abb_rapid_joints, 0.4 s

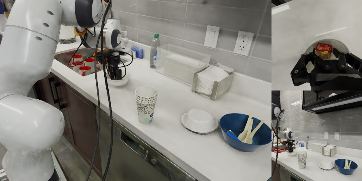R joints 32 35 9 -96 -7 129 53, 523 429 16, -1 -2 -100, 15 99 -2, 70. Camera 13 -455 539, 52 69 -50, 80 -60 0
MoveAbsJ [31.7,35.0,8.9,-95.7,-7.2,129.1,53.2], vmax, fine, tool0;
g_MoveTo 70.2;

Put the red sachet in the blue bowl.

MoveAbsJ [31.7,34.9,8.9,-95.8,-7.2,129.1,53.2], vmax, fine, tool0;
g_MoveTo 29.8;
